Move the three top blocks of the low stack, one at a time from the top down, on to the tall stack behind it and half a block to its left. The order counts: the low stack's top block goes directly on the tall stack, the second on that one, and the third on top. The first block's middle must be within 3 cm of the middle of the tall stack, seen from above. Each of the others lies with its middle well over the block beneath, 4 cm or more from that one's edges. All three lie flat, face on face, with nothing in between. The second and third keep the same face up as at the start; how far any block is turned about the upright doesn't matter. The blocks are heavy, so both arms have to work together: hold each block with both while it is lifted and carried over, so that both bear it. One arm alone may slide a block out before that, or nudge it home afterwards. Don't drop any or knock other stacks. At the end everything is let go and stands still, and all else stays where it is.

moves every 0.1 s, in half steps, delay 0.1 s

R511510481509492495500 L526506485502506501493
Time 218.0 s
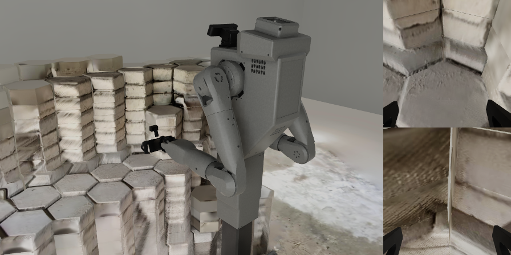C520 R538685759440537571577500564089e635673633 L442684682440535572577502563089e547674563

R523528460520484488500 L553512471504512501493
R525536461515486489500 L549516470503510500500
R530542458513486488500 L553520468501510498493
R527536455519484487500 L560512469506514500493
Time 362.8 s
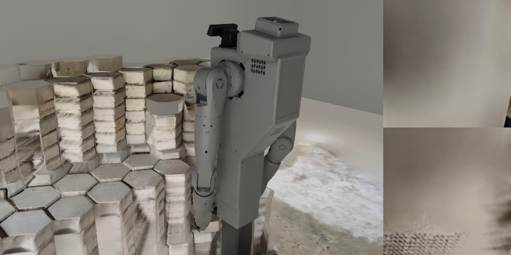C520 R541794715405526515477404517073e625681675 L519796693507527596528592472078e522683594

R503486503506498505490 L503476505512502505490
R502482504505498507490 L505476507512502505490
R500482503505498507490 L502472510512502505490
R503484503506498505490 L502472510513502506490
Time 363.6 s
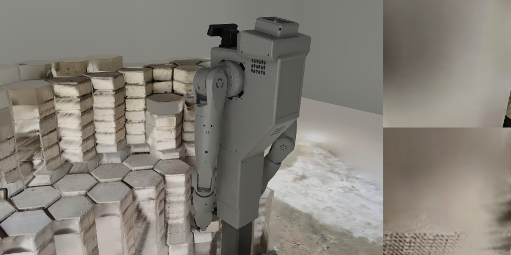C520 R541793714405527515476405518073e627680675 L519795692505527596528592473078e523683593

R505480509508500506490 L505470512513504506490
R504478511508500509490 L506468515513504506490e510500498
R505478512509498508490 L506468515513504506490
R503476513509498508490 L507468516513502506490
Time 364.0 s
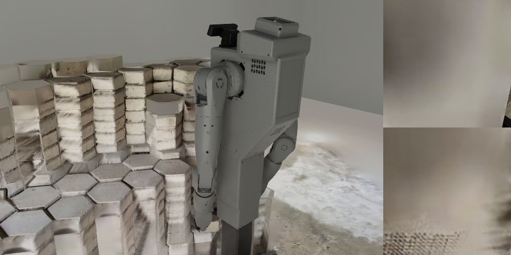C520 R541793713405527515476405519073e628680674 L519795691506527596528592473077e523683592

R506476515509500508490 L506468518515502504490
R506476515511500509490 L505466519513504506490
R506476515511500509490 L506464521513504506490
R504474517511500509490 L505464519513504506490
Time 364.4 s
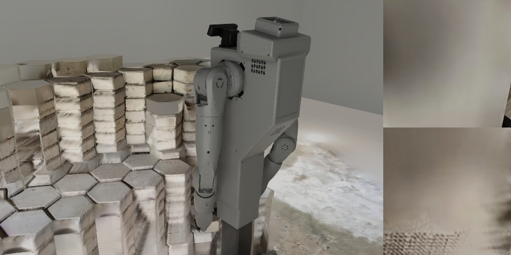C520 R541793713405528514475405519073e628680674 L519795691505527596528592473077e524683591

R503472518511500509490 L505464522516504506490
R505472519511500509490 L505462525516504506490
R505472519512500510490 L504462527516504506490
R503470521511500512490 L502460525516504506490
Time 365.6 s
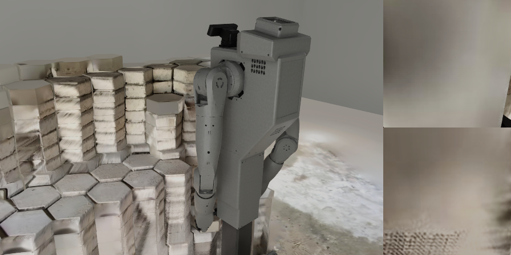C520 R541792711405529513474405520073e630680673 L520794689505526596528592473076e524683589

R502468525512502513490 L500458534518502507490
R502468525512502513490 L499458533518504507490
R502468525512502513490 L499458533518504507490
R502470525511502512490 L496460533515502507490
R501470527511502512490 L496458536515502507490
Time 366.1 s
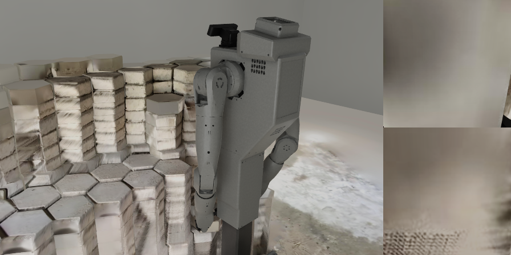C520 R541793711405529513474405520073e630680672 L520794689505526596528592474076e524683589

R502470525511502512490 L497458534515502507490
R501470524512502510490 L496458536518502507490
R502470525512502510490 L496460536518504507490
R501470527512502513490 L494460535518504507490
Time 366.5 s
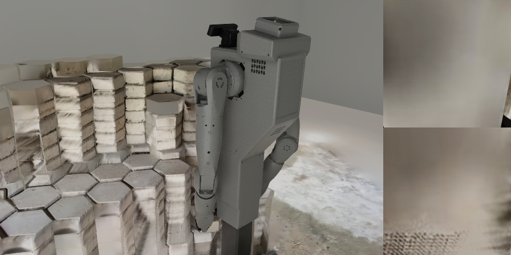C520 R541792711405529514474405520073e630680672 L520794688505526596528592473076e525683588

R501470527511502512490 L493458536516502509490
R500470528511502512490 L493458536515502507490
R500500500500500500490 L500500500500500500490
L500500500
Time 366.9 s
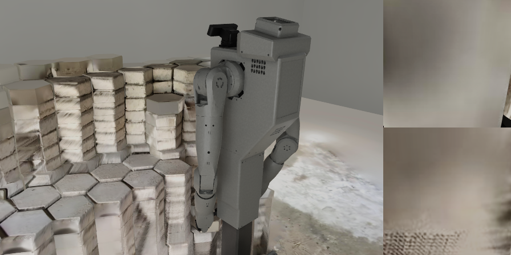C520 R542792711405529514474405520073e631680672 L520794688505526596528592473076e525683589

R500496503 L499504504
R496492505 L500514506
R496492505 L500512506e498502530
R496492505 L501506508
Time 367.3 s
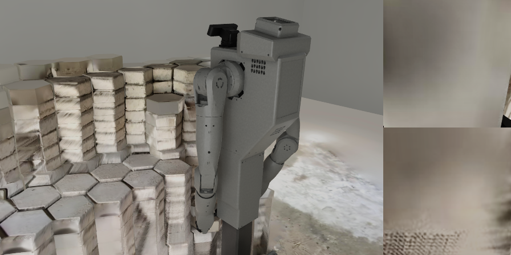C520 R541793710405529513473405517073e631680672 L520795688505523597529593476076e525683591

R496492505496502505490 L501504508
R496492505 L501504508
R496486507498502506490 L499496510
R496480507498504506490 L500490513498502506490
R501478508500504506490 L497484513499502507490
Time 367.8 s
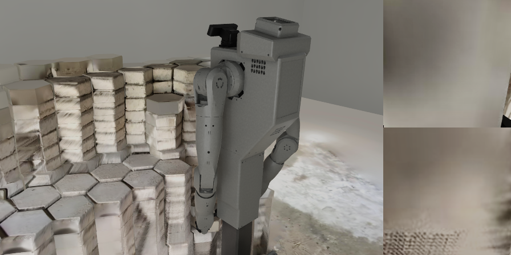C520 R541792710405529513473405518073e631680672 L520795688505524597529592476076e525683591

R499472510502502507490 L495480512501502508490
R500468513505502509490 L497474513502504510490
R500462513505502512490 L498470514504504511490
R500458513507502514490 L501464517508504512490
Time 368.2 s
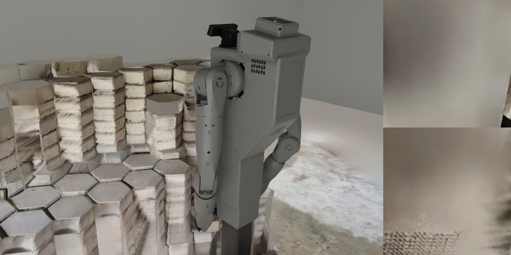C520 R541792710406531513472406521073e633679671 L520794688505528596529591472076e524682586

R500454516508502515490 L500460518511504512490
R497454519511500515490 L498462522511504512490
R493454520513500516490 L494462526512504510490
R489456525513500516490 L490464528512502510490
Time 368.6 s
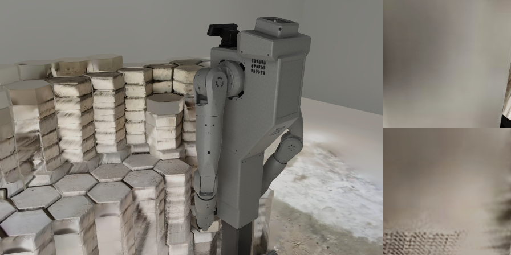C520 R543791709407533514471407524073e636678670 L521793687506529595528591470075e525682583

R487456525513500516490 L488466529512502510490
R487456525514500517490 L488466529512502510490
R487456525514500517490 L488466529514502512490
R488456527514500517490 L488466529514502512490
R488456527514500517490 L488466529514502512490
R487456525514500517490 L488466529514502512490
R487456525514500517490 L488466529512502510490
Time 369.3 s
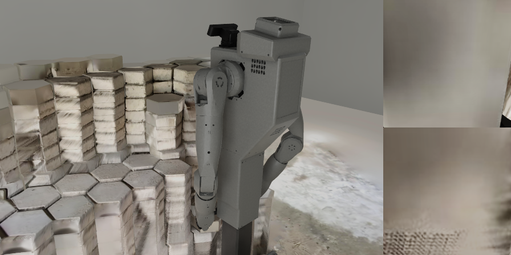C520 R543791709407533514471407524073e636678670 L521793687506530595528591470075e525682582

R487456525514500517490 L487468528514500509490
R485456527514500517490 L488468527514500509490
R485456527514500517490 L487468528514500509490
R485456527514500517490 L487468528514502509490
R485456527514500517490 L487468528514502509490
R485456527514500517490 L485468527512500510490
R500500500500500500490 L500500500500500500490
hold
R497504500 L499506502
R499504502 L499506502
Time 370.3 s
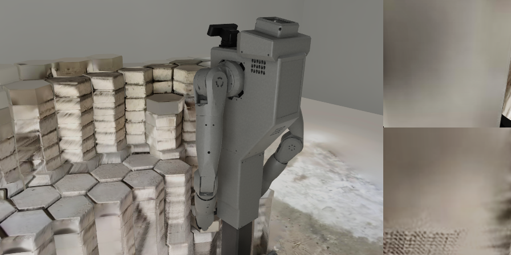C520 R544791709406532514471407524073e636678669 L522793687507529595528591470075e525682582

R493500502e492502504 L496504502e499502507
R495498503 L496502502
R492496504 L496504502
R495498503 L496502502
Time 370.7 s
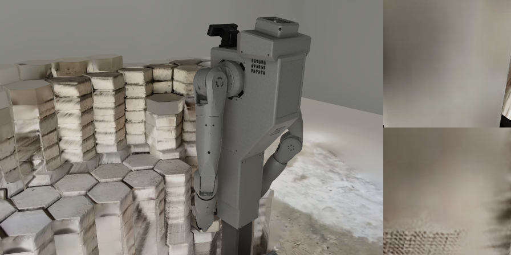C520 R544791708406531514472407524073e635678670 L522793687508528596527592471075e525682583

R495498503 L496502502
R495490503 L495496503
R493482505503500503490 L496486505500498503490
R496480505 L498482506
R497478503506500505490 L496480505505500507490
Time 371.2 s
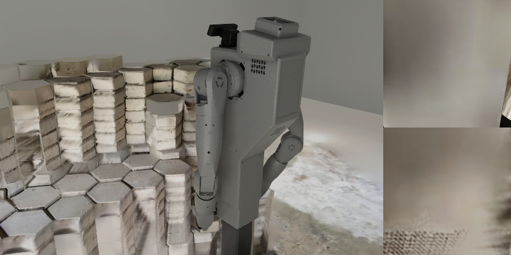C520 R544791709406533514471407525073e636678670 L522792687507530595527591470075e525682582

R499474504508500506490 L498476506508500506490
R499470507508500509490 L499470507508502506490
R498464509509500511490 L502466507509502508490
R498460512511500512490 L501460511511502509490
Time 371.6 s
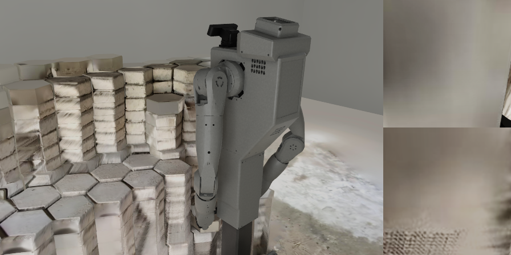C520 R544790708407534514471408527073e638678669 L522792686506531595528591468075e525681579

R496452517512500513490 L499452517514502512490
R494444523516500516490 L495444525515504513490
R490434531517500517490 L491434532517504514490
R489428535520500520490 L488428537520504517490
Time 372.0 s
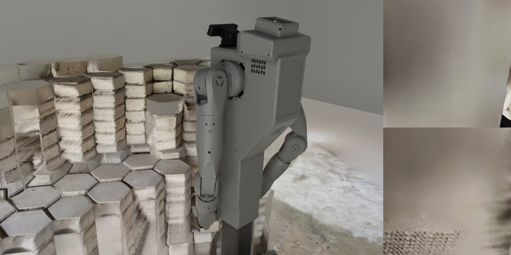C520 R545789705407534514470409528073e641676667 L523790684506532594528590467075e525680574

R488420537522500521490 L488420537521502518490
R487416534522500521490 L489416535521502518490
R489406532522500521490 L490406534521504518490
R489400532523500522490 L490398534523504519490
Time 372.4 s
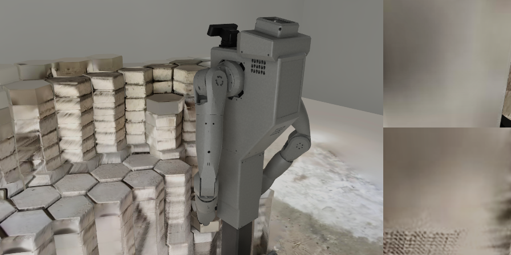C520 R544781707406530515474406524073e646674667 L522782686505529595524592470075e524679569

R487386534523500525490 L489386535523504522490
R487378534525500526490 L489378538525504523490
R487374531525500526490 L490372536525504523490
R487372531525500523490 L489372532523504522490
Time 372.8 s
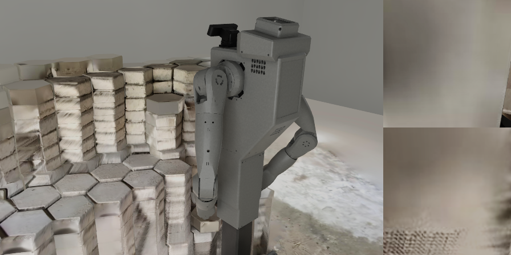C520 R544769709404524517480404520073e654671666 L522770687505525597518595475075e523676561

R487372525523500522490 L490372528523502519490
R486370522523500522490 L488370527521504518490
R486370520522500521490 L489368525520504520490
R486366522523500522490 L488366527522502521490
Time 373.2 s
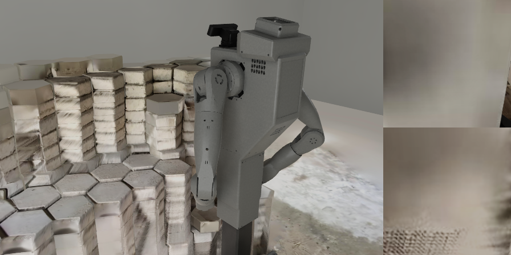C520 R544755709404519518484403517073e662666665 L521755688505522597514596477075e521673552

R485362524523502522490 L487364528525502521490
R484362526522502524490 L487362528523502519490
R482360524522502524490 L485360527522502521490
R482358521522500524490 L485358524523500522490
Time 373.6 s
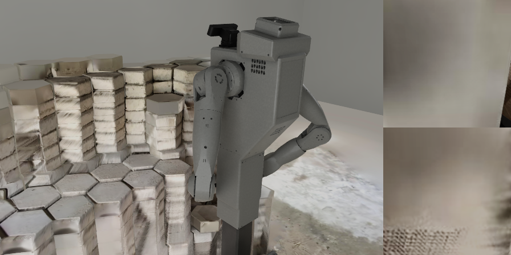C520 R543741709403516520487402515074e670660664 L520741689506520598511597479075e518669545

R480356520525500523490 L485358524525500521490
R482356519523500522490 L486358522525500521490
R480354517523500522490 L485356521523500519490
R480352515523500522490 L486354520523500519490
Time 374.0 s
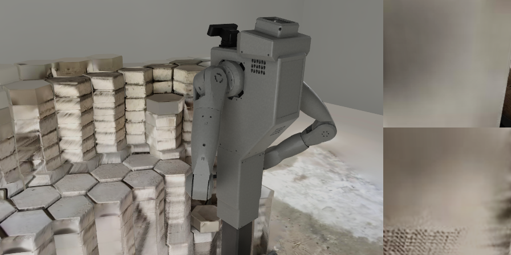C520 R542726710403512521490401512074e676655664 L519726689506518598508598482075e516666540

R481350513523500522490 L486352520525500521490
R481350513525498523490 L487352518525500521490
R481350513525498523490 L486352517525500521490
R480348512525498523490 L486350517526498519490
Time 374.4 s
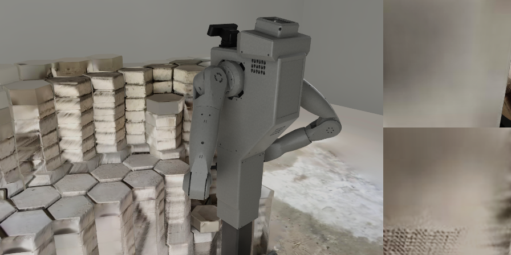C520 R541711710403510521492401510074e681650664 L518711690506515599505599484075e513662535

R479346509525500523490e527470533 L486350514524498518490
R476344506523500522490e526470537 L484348510524498518490e472484484
R473344501523498522490 L481348505524498518490e466480482
R470344496525498523490 L477346502526498519490
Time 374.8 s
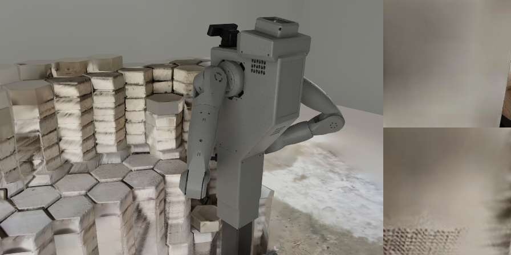C520 R540697709403508522493401508074e686645668 L517697689506514599504599486075e510659531

R470344493523498525490 L476346498525500521490
R469344490523498522490e513484532 L476346498523498519490
R471342488523498522490e512482539 L475346495524498518490
R471342488525498523490 L478344495524498518490
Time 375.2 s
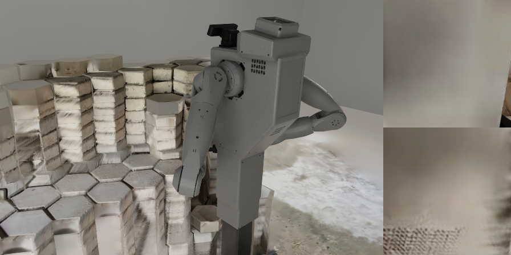C520 R536682707403507522494400507074e688642670 L513682687506513599502599487075e504654527

R471340488525498523490 L478344495524498518490
R473340488523498525490 L481344495524498518490
R481338492526498525490e508484543 L488342498526498519490
R487334494526498525490e510478553 L494338500526498519490
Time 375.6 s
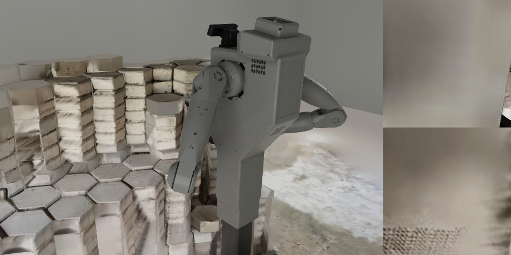C520 R533668705403506522495400506074e690640674 L509668685506512599501599488075e500650523

R491332495526496525490 L497336503527498518490
R490332494528496526490 L499334502527498518490
R494332492525498526490 L499334502527500520490
R495332491525498526490e506478549 L500336500526500519490
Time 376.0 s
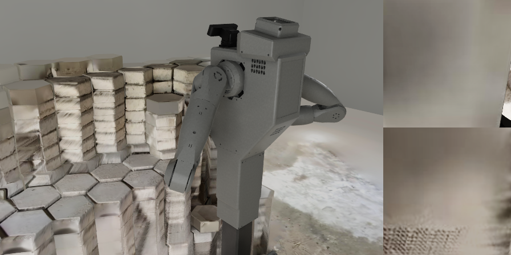C520 R532653705403505522496400504074e692636681 L509653685505511599500599489075e497648523

R496332489525496526490e505476559 L501334498527498520490
R495330488528496526490 L501332496529498519490
R492328488528496526490 L498330496529498519490
R490328487527496527490 L495332496529498519490
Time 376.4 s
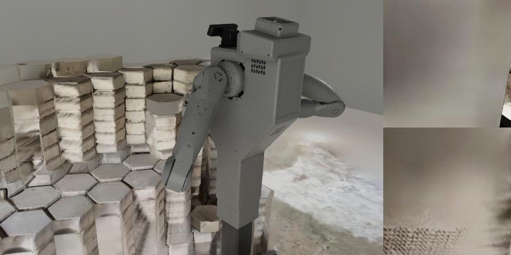C520 R531638705403505523496400504074e693632688 L508638686506510599500599490075e494649525

R479334485527496527490e469528547 L484336494529498519490
R467336483527496527490e448554550 L472340492529498519490
R453342484528494526490e418586548 L460348492529498519490
R443342486526496525490e390610546 L451350493530496517490
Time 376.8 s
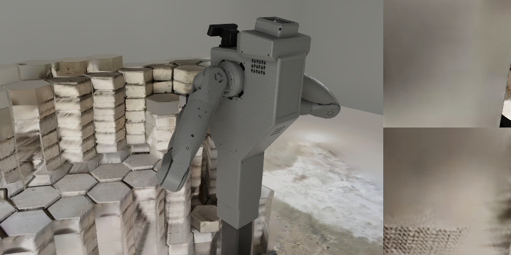C520 R527625705403504523497400503075e688637693 L504624686507511599498599489075e489651529

R457360490525498526490e406592534 L467372493531494516490
R444364498523498522490e379604545 L456378500531490513490
R434368504522498521490e354610552 L444382505529490509490
R443378502522498521490e373592545 L456392502528490510490
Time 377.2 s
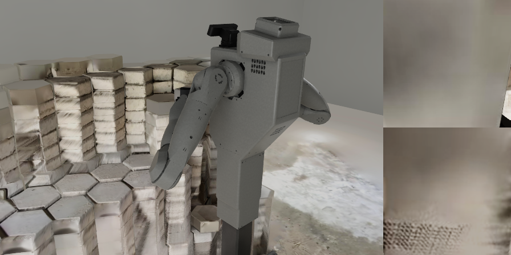C520 R521618705403504522497400503075e677648698 L497616687509513599497599487075e482652534

R438382508522496521490e364588550 L452396507531488510490
R437390513520496520490e364578550 L451404509529488509490
R440396512519496521490e369568547 L453408510528490510490
R448400509519496521490e387554541 L462410505528490510490
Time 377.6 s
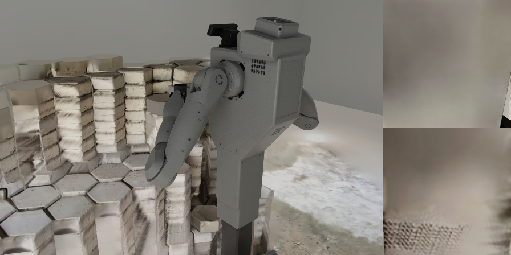C520 R513613707403506522495400504075e664658703 L489612690507514599499599486075e477653539

R459402505520496522490e405542535 L472412502527492512490
R472406502519498524490e426528526 L482414500528496513490
R486410498521498525490 L493416499527500515490
R493416496519500527490 L500420497527500515490
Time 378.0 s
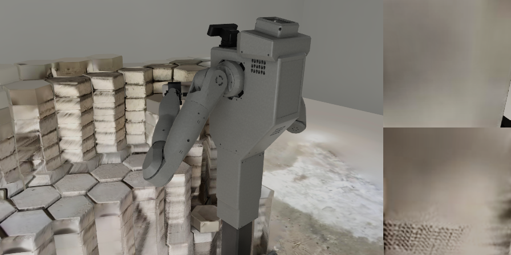C520 R505611710402508520493400504075e650664707 L481610692502514599502599486075e474653541

R495418496518500525490 L500420497525500513490
R494418498518500525490 L498420499525500513490
R495418496518498525490 L500420500525502513490
R500418494519498527490 L505420497527500515490
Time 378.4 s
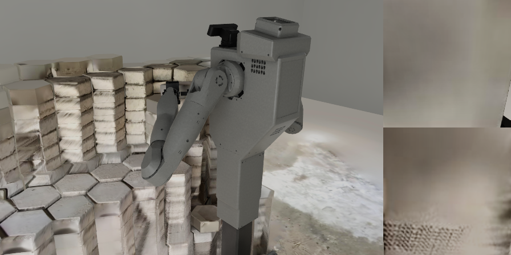C520 R502611711402509520492400505075e646665709 L478610693502515599503599485075e472653543

R505418491519500527490 L511420493527500515490
R508420491521500525490 L512422492527500515490
R508420491521500525490 L512422492527500515490
R509420489519500527490 L512422492528502516490
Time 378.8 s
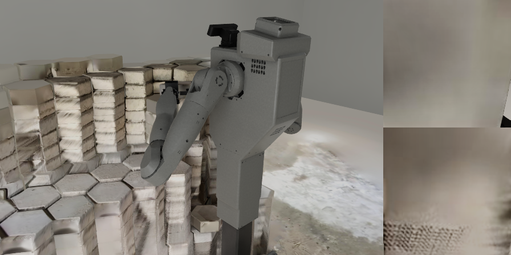C520 R501610712402509520492400505075e644666710 L478610693502515599503599485075e472653544

R509420489519498527490 L514422493528502516490
R508426491518498525490 L514426493527500515490
R508438491513498522490 L512434492522500514490
R506450490509498518490 L512442492519500511490
